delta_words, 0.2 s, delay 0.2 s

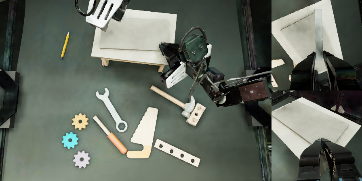R 80 556 241, -59 35 73, 78 -1 63, 0. L -37 490 299, 9 99 13, 43 -16 89, 14. Camera 711, 1 98 20, 100 -1 0

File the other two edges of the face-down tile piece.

R down 4 near 3 ccw 1 tipright 1 L right 1 down 15 away 3 ccw 4 close 14
